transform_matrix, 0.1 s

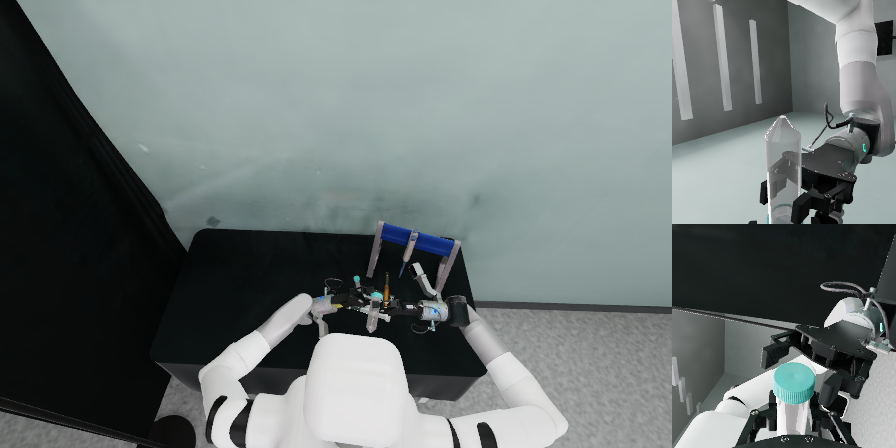R 340 -69 308, -8 99 13, 14 14 -98, 28. L 378 -59 308, 3 -86 51, 3 -51 -86, 52. Camera -94 24 1215, 63 4 -78, 9 -100 1
right matrix: 0.987 0.137 -0.080 0.340 0.060 0.143 0.988 -0.069 0.146 -0.980 0.133 0.308; gripper: 0.028
left matrix: -0.999 0.034 0.029 0.378 -0.042 -0.512 -0.858 -0.059 -0.014 -0.858 0.513 0.308; gripper: 0.052

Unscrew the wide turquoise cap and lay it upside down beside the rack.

right matrix: 0.987 0.137 -0.082 0.341 0.062 0.145 0.988 -0.069 0.147 -0.980 0.134 0.308; gripper: 0.000
left matrix: -0.999 0.029 0.024 0.373 -0.035 -0.515 -0.857 -0.065 -0.013 -0.857 0.516 0.311; gripper: 0.047
